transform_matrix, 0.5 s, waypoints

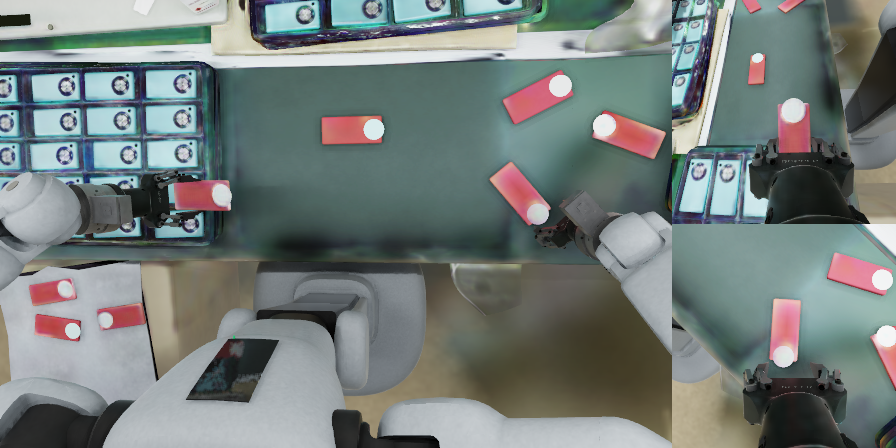R 247 -486 189, 11 10 -99, 70 -72 0, 72. L 289 179 303, 6 -42 -90, -100 -1 -6, 56. Camera 310 -189 1215, -8 12 -99, -1 -99 -12
right matrix: 0.710 0.696 0.106 0.247 0.689 -0.718 0.102 -0.486 0.147 0.001 -0.989 0.189; gripper: 0.072
left matrix: -0.013 -0.998 0.060 0.289 -0.906 -0.014 -0.423 0.179 0.423 -0.060 -0.904 0.303; gripper: 0.056

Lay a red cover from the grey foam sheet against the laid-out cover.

right matrix: 0.710 0.696 0.107 0.246 0.688 -0.718 0.103 -0.486 0.148 0.000 -0.989 0.189
left matrix: -0.009 -1.000 0.023 0.386 -0.943 0.001 -0.332 0.097 0.332 -0.024 -0.943 0.267; gripper: 0.014
